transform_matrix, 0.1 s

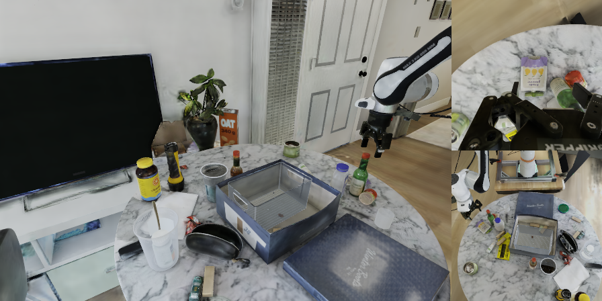R 466 -380 145, 0 2 -100, -74 67 2, 87. Camera 252 595 587, 65 -61 -45, -69 -72 -2
matrix: -0.668 -0.744 -0.001 0.466 -0.744 0.668 0.022 -0.380 -0.016 0.015 -1.000 0.145; gripper: 0.087

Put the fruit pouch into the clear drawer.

matrix: -0.658 -0.751 0.055 0.472 -0.748 0.661 0.068 -0.381 -0.087 0.003 -0.996 0.092; gripper: 0.088
